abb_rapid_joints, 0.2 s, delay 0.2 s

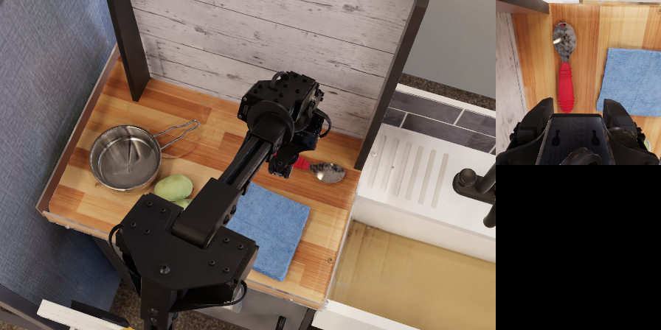R joints -7 23 8 2 60 81, 355 -32 79, 0 1 -100, -100 -2 0, 51. Camera 10 -98 873, 36 12 -92, 33 -94 0
MoveAbsJ [-7.1,22.5,8.3,2.0,59.7,80.8], vmax, fine, tool0;
g_MoveTo 50.6;

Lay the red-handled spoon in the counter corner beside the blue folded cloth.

Stop;
